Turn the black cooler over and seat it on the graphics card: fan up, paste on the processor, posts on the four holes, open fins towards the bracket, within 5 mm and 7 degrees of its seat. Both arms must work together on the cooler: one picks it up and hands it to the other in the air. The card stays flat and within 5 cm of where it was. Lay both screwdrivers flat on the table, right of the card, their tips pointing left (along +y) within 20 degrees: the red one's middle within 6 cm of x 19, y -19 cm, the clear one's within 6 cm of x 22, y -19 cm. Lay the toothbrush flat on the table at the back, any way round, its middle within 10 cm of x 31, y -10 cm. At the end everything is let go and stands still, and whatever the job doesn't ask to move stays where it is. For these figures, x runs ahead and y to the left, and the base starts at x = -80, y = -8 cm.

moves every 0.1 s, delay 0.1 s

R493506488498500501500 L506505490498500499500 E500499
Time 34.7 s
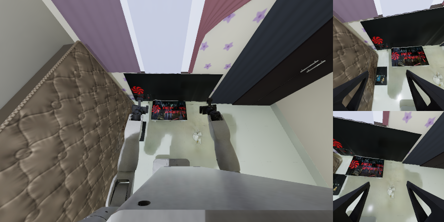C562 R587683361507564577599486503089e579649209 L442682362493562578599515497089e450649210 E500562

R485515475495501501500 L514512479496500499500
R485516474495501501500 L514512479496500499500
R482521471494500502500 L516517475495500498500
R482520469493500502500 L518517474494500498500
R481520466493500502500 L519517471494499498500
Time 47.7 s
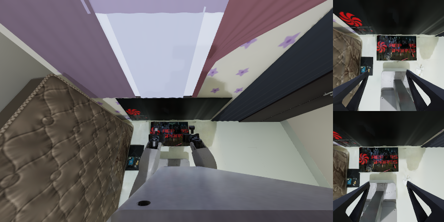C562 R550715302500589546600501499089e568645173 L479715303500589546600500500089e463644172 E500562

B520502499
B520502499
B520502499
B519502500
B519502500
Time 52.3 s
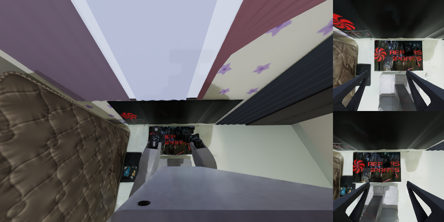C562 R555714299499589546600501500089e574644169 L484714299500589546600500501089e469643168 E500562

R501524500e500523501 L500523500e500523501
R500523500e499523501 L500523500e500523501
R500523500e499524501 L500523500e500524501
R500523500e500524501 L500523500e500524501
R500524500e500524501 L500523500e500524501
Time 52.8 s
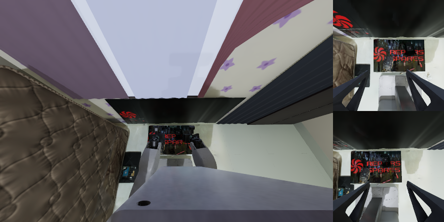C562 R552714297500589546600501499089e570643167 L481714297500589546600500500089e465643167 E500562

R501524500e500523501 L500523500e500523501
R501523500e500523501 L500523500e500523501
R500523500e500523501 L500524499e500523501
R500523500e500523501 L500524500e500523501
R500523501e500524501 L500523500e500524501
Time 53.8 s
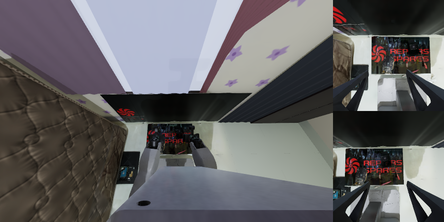C562 R548716302499589546600501500089e567646172 L476717302500589546600500501089e462645171 E500562

R500523500e500523501 L500523500e501523501
R500523500e500523501 L501523500e501523501
R501523500e500523501 L500523500e500523501
R500523500e500524501 L500523500e501524501
R500523500e500524501 L501523500e501524501
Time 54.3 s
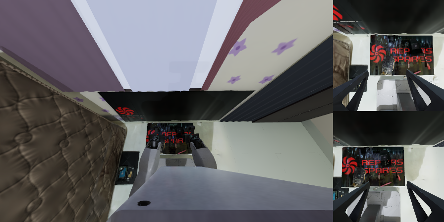C562 R549715300500589546600501499089e568644170 L478715300500589546600500500089e462644170 E500562

R500524500e500524501 L500523500e500524501
R500524500e499523501 L501523500e501523501
R500523500e499523501 L500523500e501523501
R500523500e500523501 L501523500e501523501
R500523500e500523501 L500523500e501523501
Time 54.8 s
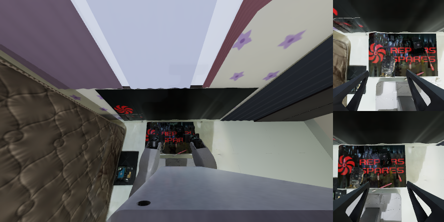C562 R552717297499589546600501502089e573646167 L481717295499589546600500502089e468646165 E500562

R501523500e500523501 L501523500e501523501
R500523501e500524501 L500523500e501524501
R500523500e500524501 L501523500e501524501
R500523500e500523501 L500524500e500524501
R501523500e500523501 L500524500e501523501
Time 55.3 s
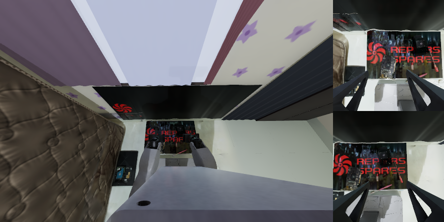C562 R550713300500589546600501500089e569642170 L479713300500589546600500501089e464642169 E500562

R500523500e500523501 L501523500e501523501
R500523500e500523501 L500523500e500523501
R500523500e500523501 L500523500e500524501
R500523500e499524501 L500523500e500524501
R500517501e499518501 L500517500e501518501
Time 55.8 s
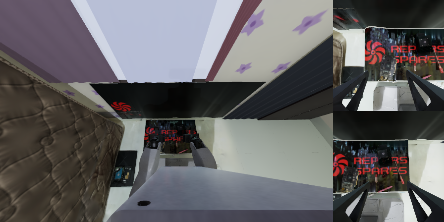C562 R552714299499589546600501500089e572642169 L481714298500589546600500501089e466642168 E500562

R500512500e500511501 L500511500e501511501
R500507500e500506501 L501506500e501507501
R500505501e500506501 L500504501e501506501
R500504501e500506501 L500505501e501506501
R500504501e500507500 L501505500e501507501
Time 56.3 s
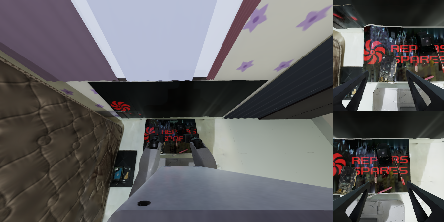C562 R550715302500589546600501499089e569644172 L479715302500589546600500501089e463643172 E500562

R500505500e500508500 L500505500e500508500
R500506500e500508500 L501506500e501508500
R500505500e500506500 L501504500e501506501
R500504500e499506500 L501504500e501506500
R500504500e499507500 L501504500e501507500
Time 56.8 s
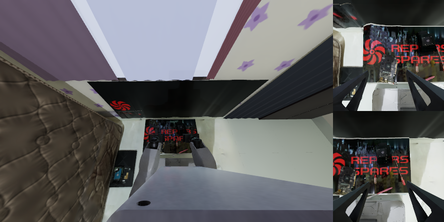C562 R550714302499589546600501500089e569643172 L478714301499589546600500501089e464642171 E500562

R500504500e500508500 L501504500e501508500
R500506500e500508500 L501506500e500508500
R500505500e500506500 L501505500e501506501
R500505500e500506500 L501504500e501506501
R500503500e500505500 L501503500e501505500
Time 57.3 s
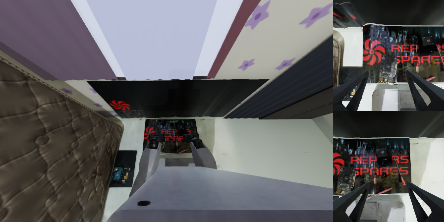C562 R550714302499589546600501500089e569643172 L478714301499589546600500501089e464642171 E500562

R500502500e500505500 L501503500e500505500
Re500505500 L501503500e501505500
Re500505500 L501502500e501505500
Re499505500 Le501505500
hold
R501502500
R501502500
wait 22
R500509500e499509500 L499509500e500509501
R500515500e499516501 L500516500e500516501
R500521500e499521500 L500521500e500521501
R500523500e499523500 L500523499e500523501
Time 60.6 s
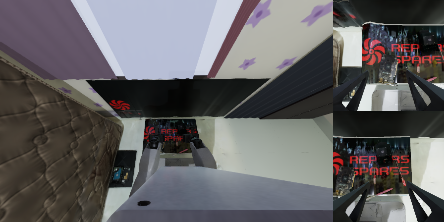C561 R553717303500589546600501499089e571645173 L482717303500589546600500500089e465645173 E500562

R500517500e499517500 L500517500e500517501
R500511500e500511500 L500512499e500511501
R500506500e500507500 L500506500e500507501
R500504501e500506500 L501505500e500506501
R500504500e500506500 L501505500e500507500
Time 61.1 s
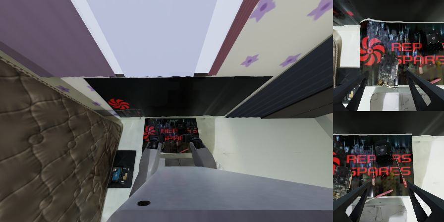C562 R551714301499589546600501500089e570642172 L480714300499589546600500501089e465642170 E500562

R500504500e500507500 L500505500e500507500
R500506500e500507500 L500505500e500507500
R500505500e499506500 L500505500e500506501
R500504500e499506500 L501504500e501506501
R500503500e500507500 L501504500e500507500
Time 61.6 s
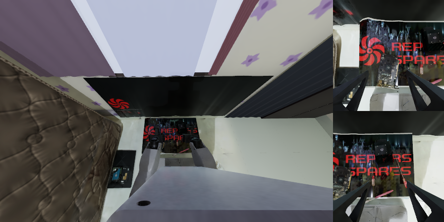C562 R549718306499589546600501501089e569645177 L477718305499589546600500502089e464645175 E500562

R500504500e500507500 L501504500e500508500
R500506500e500507500 L500506500e500507501
R500504500e499506500 L500505500e500506501
R500504500e499505500 L500505500e500506501
R500504500e500506500 L501504500e500506500
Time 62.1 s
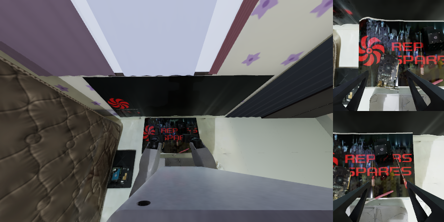C562 R549717306499589546600501501089e569646177 L477718305499589546600500502089e464645175 E500562

R500504500e500507500 L501504500e500507500
R500505500e500507500 L500505500e500507500
R500504500e500505500 L500504500e500505501
R500502500e500504500 L500503499e500504500
Re499504500 L500502500e500504500
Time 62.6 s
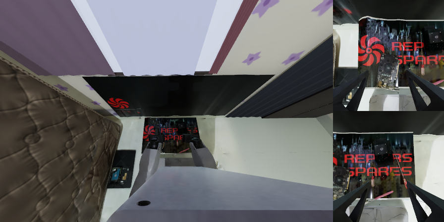C562 R554714301501589546600501498089e571642172 L482714302501589546600500498089e464641172 E500562

Re500504500 Le500504500
Re500504500 Le501504500
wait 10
R500502499
R501502500
R501502500
R500502499
hold
hold
R500502500
R500502500
hold
hold
hold
hold
hold
hold
hold
R498503506498492498500
R497505512496484496500
R499506522496477493500
R506506528496474491500 Le490503502
R506508529496472491500e619491593 Le488503502
R504511528493467490500e626478615
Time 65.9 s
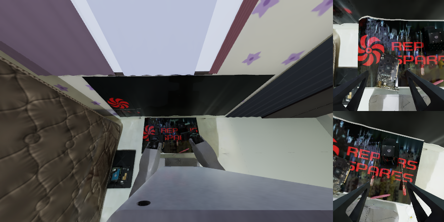C562 R548715307492591541597497525089e589644186 L483714301501589546600499498089e463642173 E500562

R507516531492460487500e625465637 L499501500
R515518538491455485500e617454654
R522521542490451482500e606443666 Le489502502
R525525543488446480500e593434674 L500502499e487502502
R531530545486441478500e579425682
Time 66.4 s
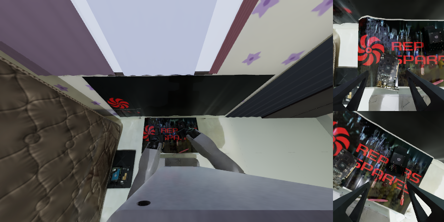C562 R539715314484592536586495551089e608642208 L483715301501589546600500498089e461642173 E500562

R537535550485436476500e566417689
R544539555485432473500e551411695
R552544561484427471500e535406698
R559550567484422468500e517405697 Le488502503
R566556573484418465500e499407693 Le485502504
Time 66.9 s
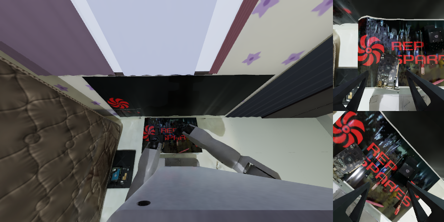C562 R528718317477593528570496572089e615638228 L483714301501589546600500499089e459642173 E500562

R573566577484415464500e480415683
R580575582484413462500e460424672
R587579583486418462500e453436652 L501499499e491503502
R592582584488423463500e445452633 L501496499e489507500
R594574580489431464500e449460616 Le491509500
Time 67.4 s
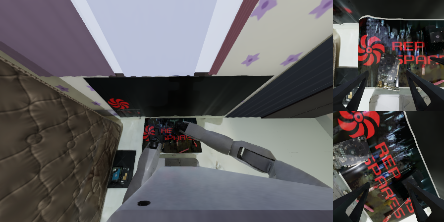C562 R516733325473595515537496593089e609635258 L478718306499588547600500502089e454646177 E500562

R596560575491440465500e455463599 L499506499
R592542570492451468500e462466582 L500505498
R582525564495462473500e471471565
R566511555497473478500e479477549
R545501542499484485500e488485532
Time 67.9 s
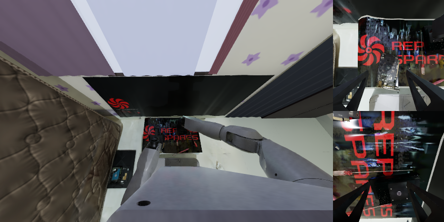C562 R535749337495600499489501599089e600628276 L477719304499589546600500501089e453645177 E500562

R517496526501495494500
R496498506
R495504494
R498505494
R499504495
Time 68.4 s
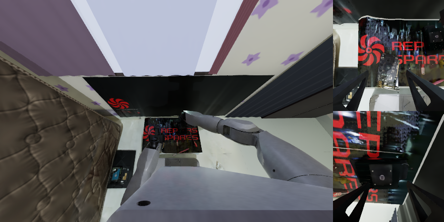C562 R540747345501600501485499599089e597624283 L477719305499589546600500502089e452645177 E500562

R500504496
R500503497
R500503498
R500502499
hold
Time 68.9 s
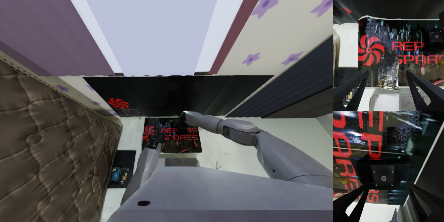C562 R540747344500600500485500599089e597624282 L477719305499589546600500502089e452645177 E500562

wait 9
R500504500
R501507500501499501500
R501510500
R502511500e494513489
R501507500e495512489
R499509496
R500511496
